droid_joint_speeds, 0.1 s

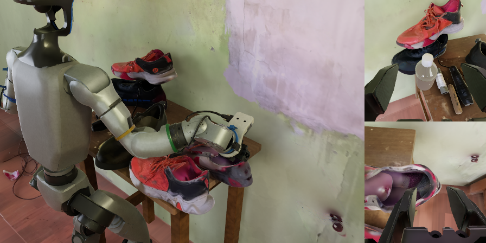R joints -19 -36 -48 17 -29 43 77, 258 -408 129, 69 5 -72, 6 -100 -1, 41. L joints 1 27 60 -34 -5 56 -80, 230 269 212, 87 -40 -29, -40 -91 7, 82. Camera -494 -844 785, 64 54 -54, 65 -76 0

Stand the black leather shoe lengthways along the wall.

[-0.10, -0.12, 0.61, -0.23, -0.17, -0.27, 0.09, 0.48, 0.00, 0.00, 0.00, 0.00, 0.00, 0.00, 0.00, 0.00]
